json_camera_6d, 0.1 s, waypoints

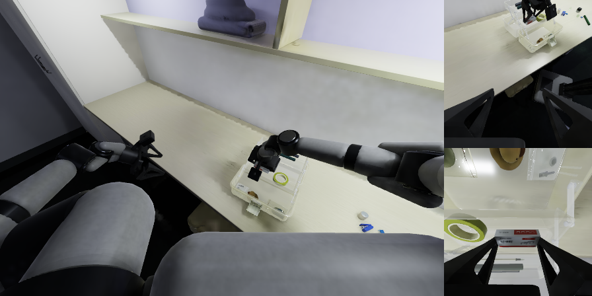R 180 77 739, 14 52 85, -85 -38 37, 70. L -230 59 625, 71 32 62, 32 64 -70, 90. Base. Camera 682, 0 -71 -71
{"right": {"position": [0.180, 0.077, 0.739], "rotation": [-0.510, 0.769, -0.386, -0.849, -0.378, 0.369], "gripper": 0.070}, "left": {"position": [-0.230, 0.059, 0.625], "rotation": [0.626, -0.697, -0.350, 0.322, 0.640, -0.698], "gripper": 0.090}, "base": [0.000, 0.000, 0.000]}

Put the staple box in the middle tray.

{"right": {"position": [0.179, 0.080, 0.742], "rotation": [-0.510, 0.769, -0.386, -0.849, -0.378, 0.369], "gripper": 0.059}, "left": {"position": [-0.229, 0.058, 0.625], "rotation": [0.628, -0.693, -0.356, 0.314, 0.643, -0.698], "gripper": 0.090}, "base": [0.000, 0.000, -0.001]}
